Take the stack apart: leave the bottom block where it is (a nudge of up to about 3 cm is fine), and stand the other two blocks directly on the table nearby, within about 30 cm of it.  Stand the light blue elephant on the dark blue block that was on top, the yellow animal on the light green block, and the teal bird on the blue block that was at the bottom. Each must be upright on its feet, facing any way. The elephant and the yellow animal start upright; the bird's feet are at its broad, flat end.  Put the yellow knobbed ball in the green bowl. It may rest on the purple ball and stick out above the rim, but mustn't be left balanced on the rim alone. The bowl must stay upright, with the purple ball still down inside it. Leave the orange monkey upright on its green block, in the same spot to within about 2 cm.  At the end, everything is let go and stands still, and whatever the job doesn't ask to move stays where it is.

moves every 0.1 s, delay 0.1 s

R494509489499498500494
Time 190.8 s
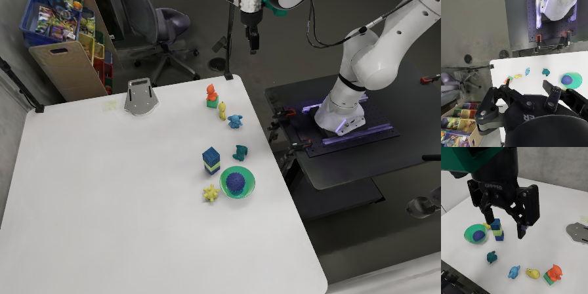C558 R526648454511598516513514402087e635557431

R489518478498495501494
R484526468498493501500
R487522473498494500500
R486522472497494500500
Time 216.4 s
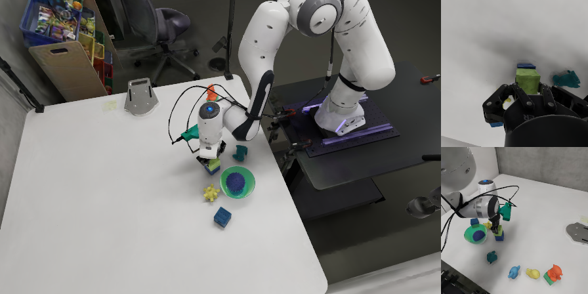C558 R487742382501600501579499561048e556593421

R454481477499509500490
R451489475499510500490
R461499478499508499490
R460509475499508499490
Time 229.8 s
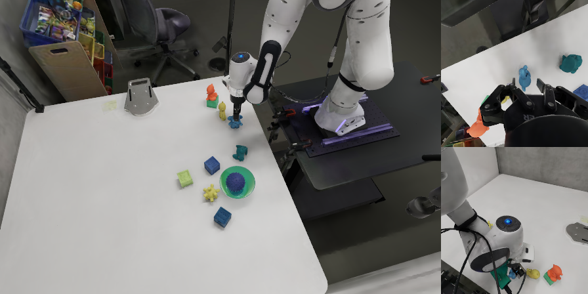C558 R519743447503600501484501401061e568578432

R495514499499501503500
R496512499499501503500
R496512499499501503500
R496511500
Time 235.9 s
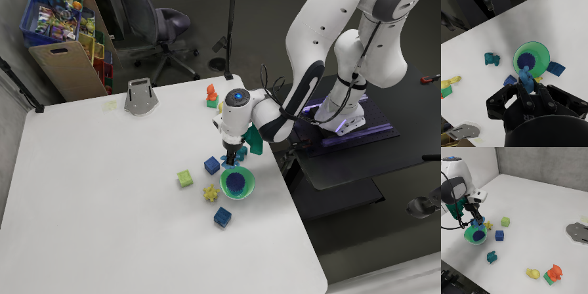C558 R507716365499600498485498401030e583571404

R487504463504501498490
R486503458504502499490
R487504465504502499490
R487504463504502499490
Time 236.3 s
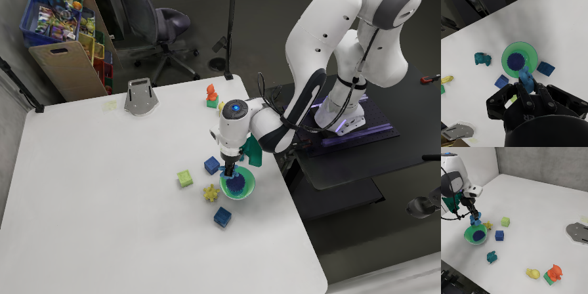C558 R505715354499600498485497401030e582573400

R486505462504501499490
R485504457504501499490
R486505465504501499490
R486510464504502499490
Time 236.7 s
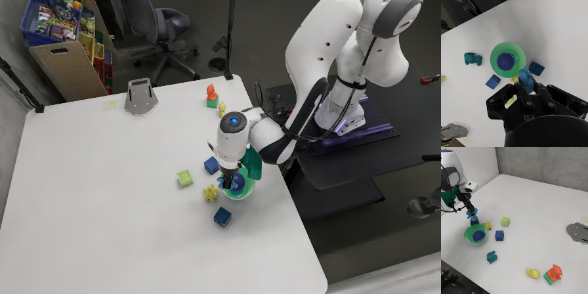C558 R503714342499600497485497401030e580576395

R486514463505502499490
R485517461505502499490
R486517466505502499490
R487523475504502500490
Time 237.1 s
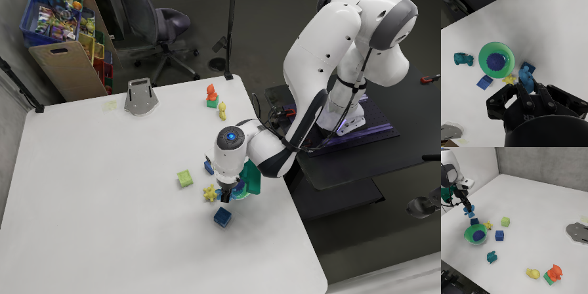C558 R502716330500600498485498401030e578581390

R488527485504502500490
R490529491504502500490
R490527493504501500490
R490524493504501501490
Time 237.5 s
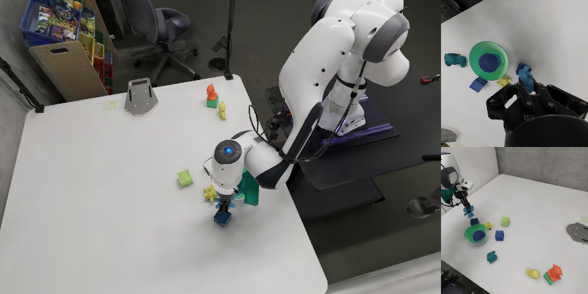C558 R501722327501600498484499401030e575586386

R490520493503501501490
R490517493503502502490
R490516494503502502490
R491516494503502502490
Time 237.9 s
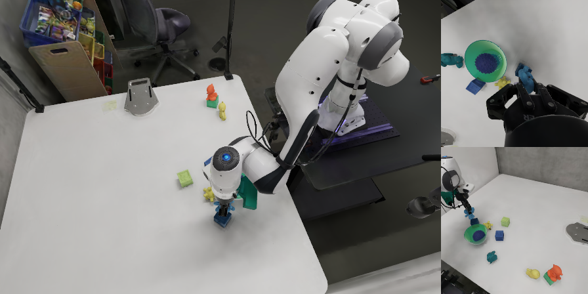C558 R501726326502600499484499401030e573589384

R491516494503501502490
R491514495503501502490
R491512497503501502490
R491509498503501502490
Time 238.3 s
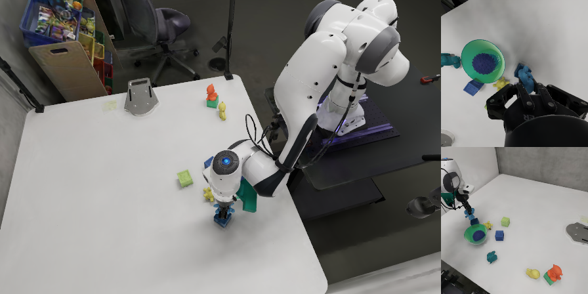C558 R501728324502600499485500401029e573590383

R491508498502502502490
R492507499502502502490
R492507499502502502490
R493507499
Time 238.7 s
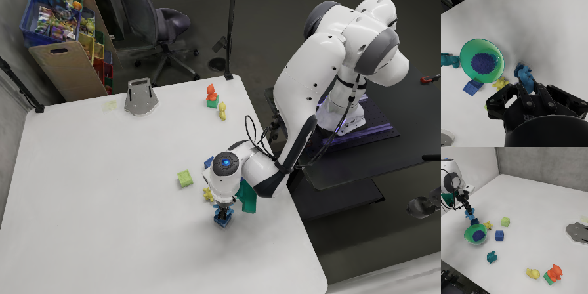C558 R500729324501600500484500401029e572591383

R495505499
R497503499
hold
hold
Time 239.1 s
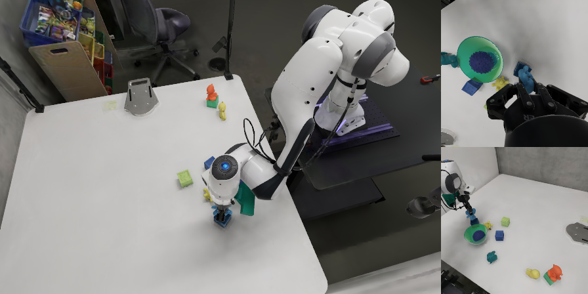C558 R499731324500600501483501401029e571593382

R500498501
R501498502
R501498502
R501498502
R502499501
R502499501
R502499501
R502499502
R501499502
R501499502
R502499501
R502499501
R502499501
R502499501
R502499501
R502502501
R503504501501500499490
R503507501
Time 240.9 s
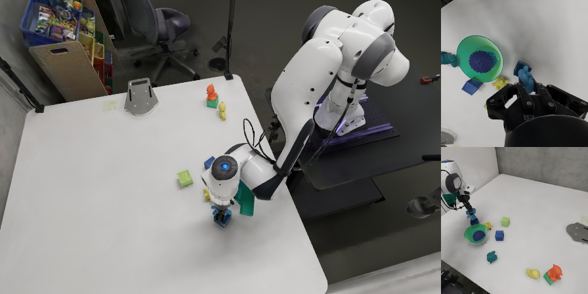C558 R498731324500600501483501401029e571593382

R502509500
R502511500
R500513499
R499513499
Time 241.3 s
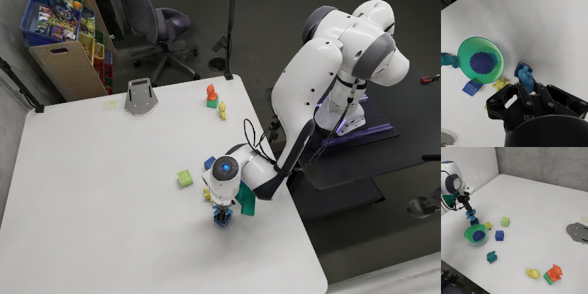C558 R500732325501600502483502401029e571593382

R498514498
R497515497
R496516496
R495517495
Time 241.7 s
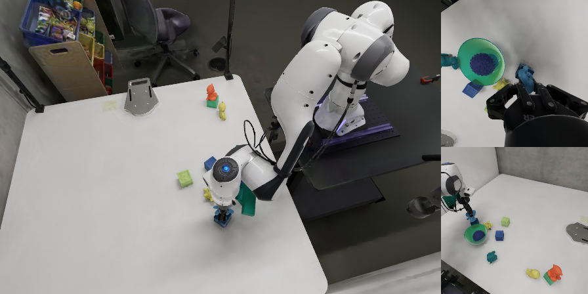C558 R501734325502600503483503401029e571594381

R495514495
R494512494
R493509494
R493507494
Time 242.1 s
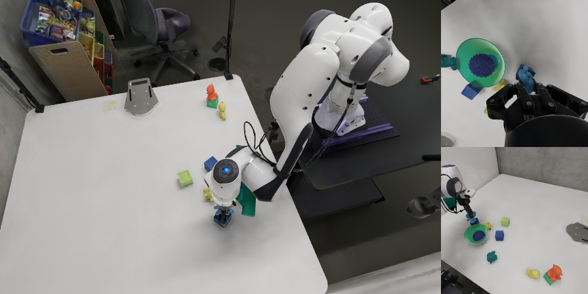C558 R501736326502600503483503401029e571595381

R493507494
R493507494
R494507494
R495506495
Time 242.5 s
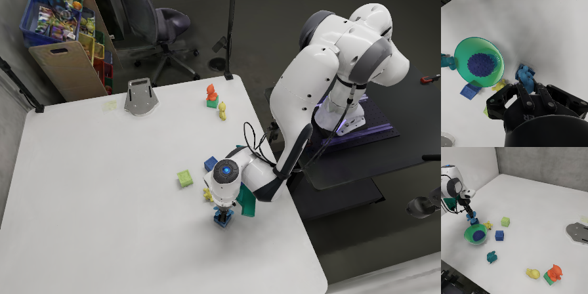C558 R500737325501600502483502401029e570596381

R496504497
R497502498
R498501499
R500500500
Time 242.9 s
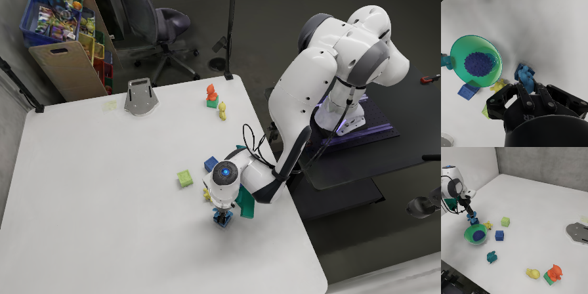C558 R499737324501600502483502401029e570597380

R500500500
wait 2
R500500500500500500535
R500500500500500500535
R501500500500500500535
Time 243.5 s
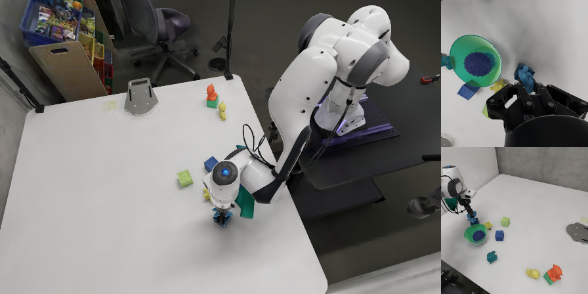C558 R499737324500600502483502401036e570597380

R501500501500500500528
R502499501500500500520
R502498501500500500511
R502498501
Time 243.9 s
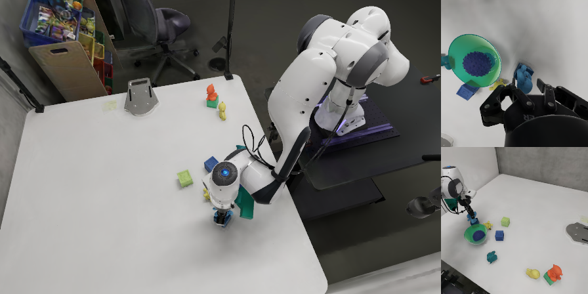C558 R499738324500600502483502402064e570598380

R502498501
R502498501
R502498502
R502498502
R502498502
R502498502
R502498502
R502498502
R502498502
R501498502
R501498501
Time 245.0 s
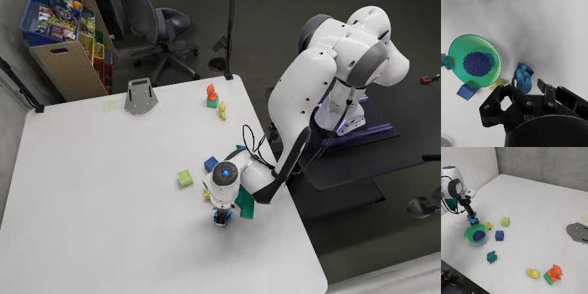C558 R499738324500600502483502402064e570597380

hold
hold
hold
hold
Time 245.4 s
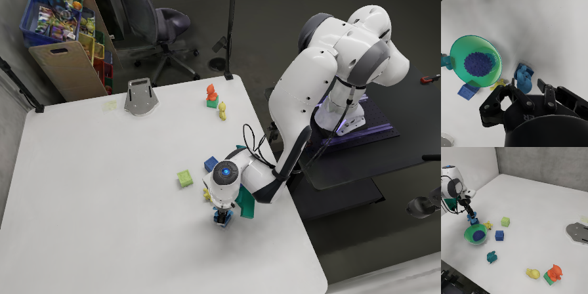C558 R500737324500600502483502402064e570596380

hold
R499483500500500500523
R499465500500500500523
R497451504500500499521
R497443511501500498512
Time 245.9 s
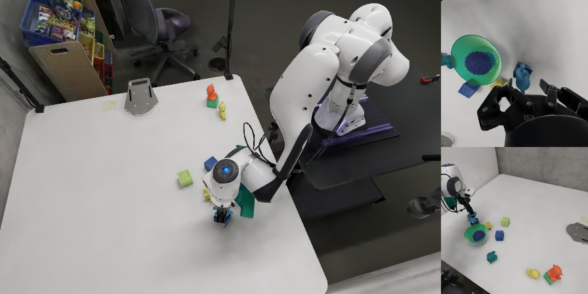C558 R498731323499600501483501402084e571594382

R492459524500505495500
R487479536498509492500
R486497537497510491500
R484511537497510490500
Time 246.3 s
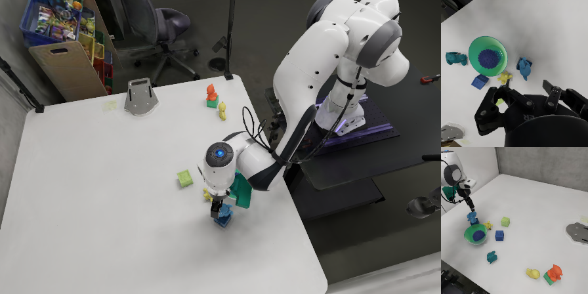C558 R494720331502600500475501403087e572588387

R485517534496509489500
R484520529495509489500
R482524526494509490500
R480526522494508490500
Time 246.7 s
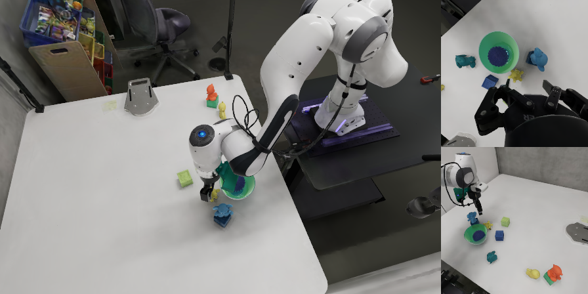C558 R489724345509600498464501407087e568589392

R480525517494507491500
R482522510495505492500
R485522502494505492500
R489521496494505492500
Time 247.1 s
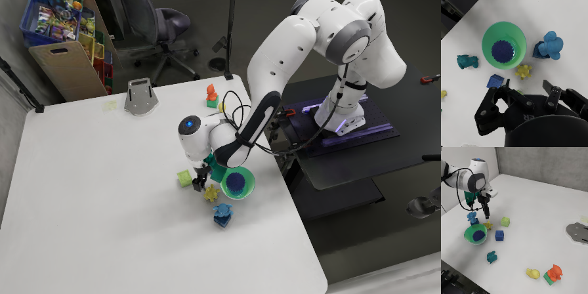C558 R485730354514599495456502410087e563593396

R491520493494505493500
R491518493495504494500
R492516493495503494500
R492514493495503494500
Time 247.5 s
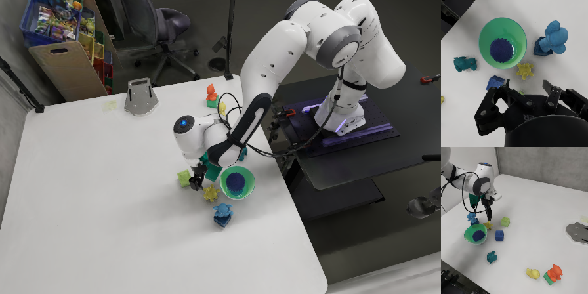C558 R483734355517598492451502413087e560597397

R493514493495503494500
R492513494495503495500
R493513493495503495500
R494510492495502495500
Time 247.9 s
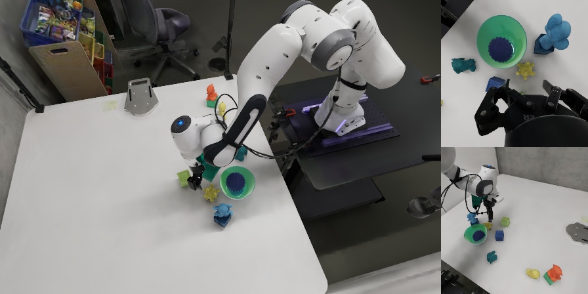C558 R483736356519598490448502414087e558599397

R495508491496501496500
R495506490496500497500
R496504490496500497500
R496504490496500497500
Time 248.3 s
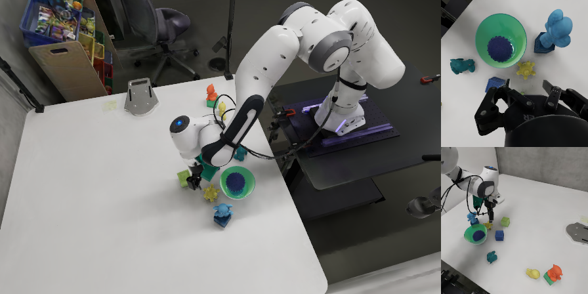C558 R482737356520598490448502415087e557600398

R496504490496500497500
R495504492497500498500
R495503495
R496502497
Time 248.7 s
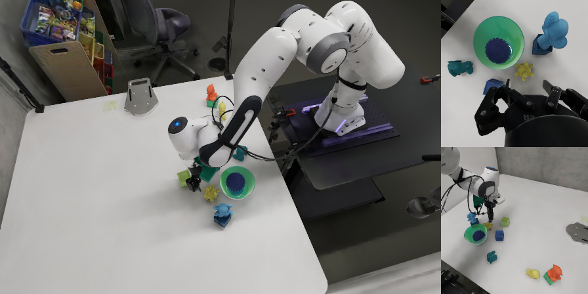C558 R482738354522597487447501415087e556602398

R498500498
hold
R501498500
R501498500
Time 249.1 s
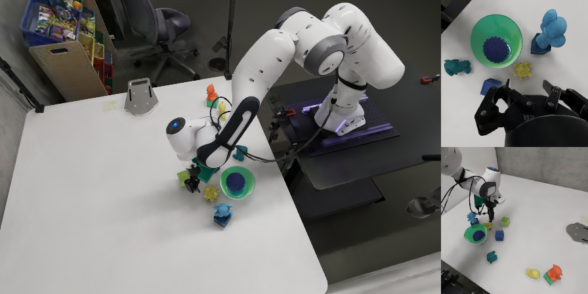C558 R481739353522597487447500415087e555603398

R501499501
R501499501
R501499501
R501499501
R501499501
R501499501
R501499501
R501499501
R501499501
R501499501
R501499501
R501499501
R505512500
R508523499500499500500
R507524499
R506530497
R503531495
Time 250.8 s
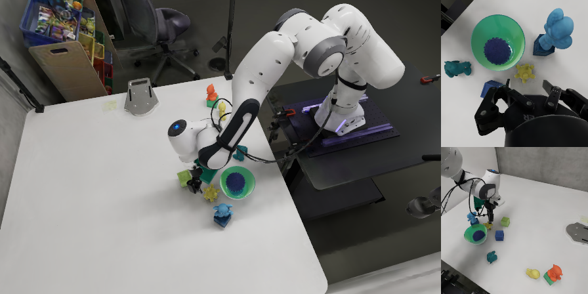C558 R484743354524596487448502415087e555605397

R502531494
R500524494
R498521494
R497519493
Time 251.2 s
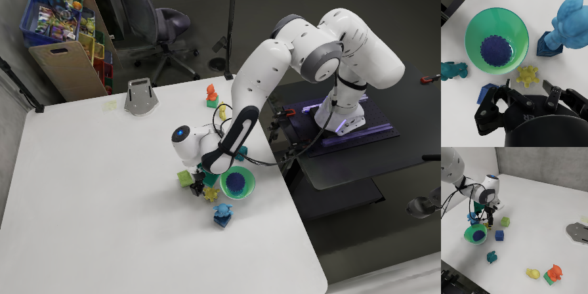C558 R486749354524596488448502414087e554608396

R496518493
R496518493
R496518493
R495518493
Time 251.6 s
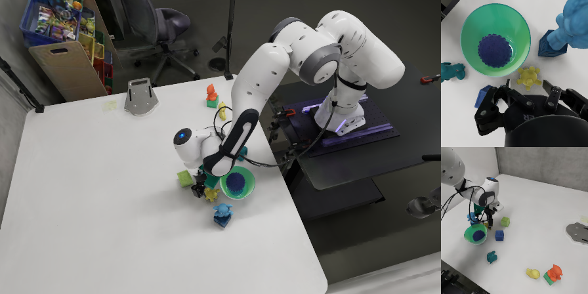C558 R487752354524596488448502414087e553609396

R495518492
R494515493
R493512493
R493510494
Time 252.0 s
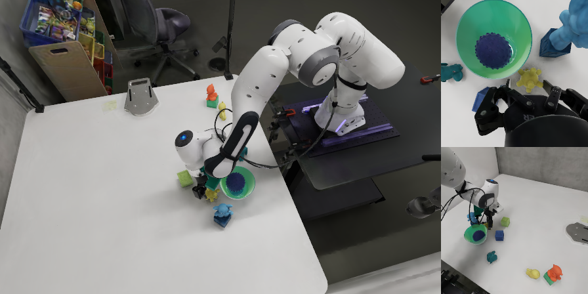C558 R487754353524596488448502414087e553611396

R493509494
R493509494
R493509494
R494508494
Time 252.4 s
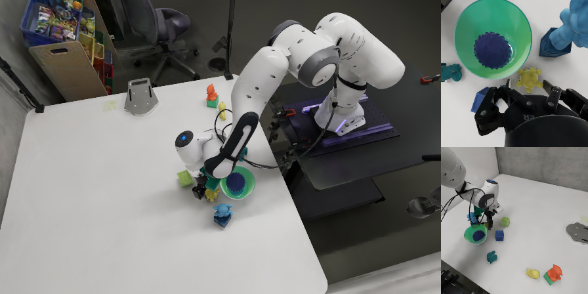C558 R487755353523596487448501415087e553612395

R495506496
R497503497
R498501499
hold
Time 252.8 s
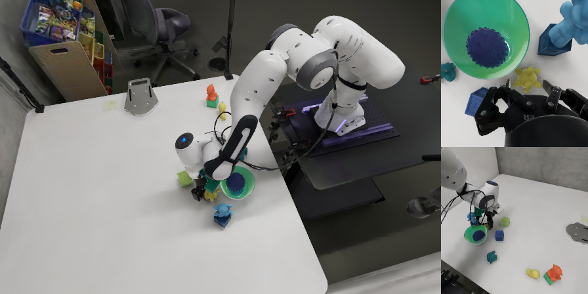C558 R486757352522597487448500415087e552613395

hold
R501498501
R501499501
R502499501
R502499501
R502499501
R502499501
R502499501
R502499501
R502499501
R502499501
R502499501
R502499501
R502499501
R501499501
hold
R501498500500500500460
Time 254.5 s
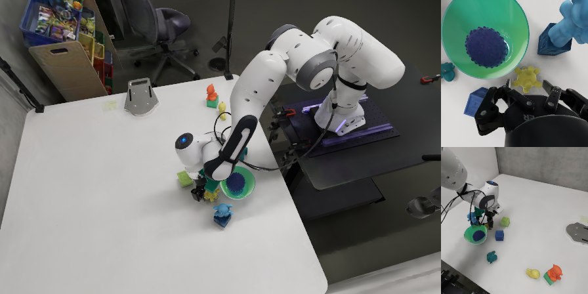C558 R486757352522597487448500415087e552614395

R500498500500500500460
R501498500500500500460
R500498500500500500460
R501498500500500500460
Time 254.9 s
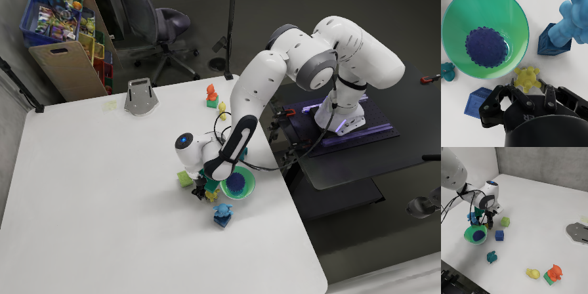C558 R485756352522597487448500415064e552613395

R501500501500500499460
R501500500500500499460
R500500500500500500460
hold
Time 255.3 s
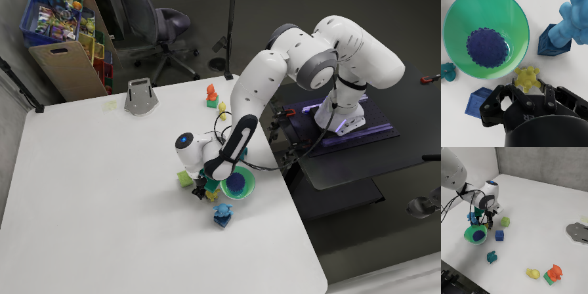C558 R486756352522597487448500415064e552612395

R495484499
R491469498
R488455497
R488446498
R490447500501493499490
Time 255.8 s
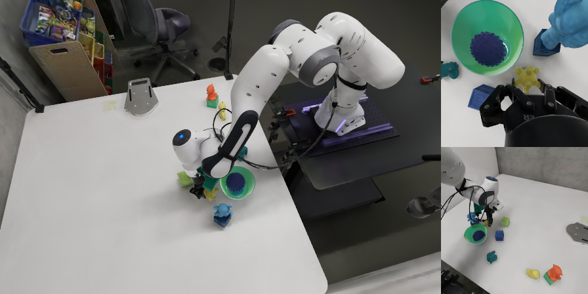C558 R483747350522597486449499414064e554608396

R493453503502485499490
R496461505502478500490
R497467506503474500490
R500475505503472500490
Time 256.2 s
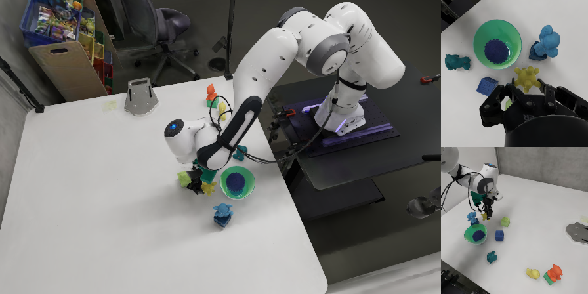C558 R482733350525596489464498407064e557602397

R503479503502471501490
R508485502502471501490
R513488502502471501490
R522492503503471501490
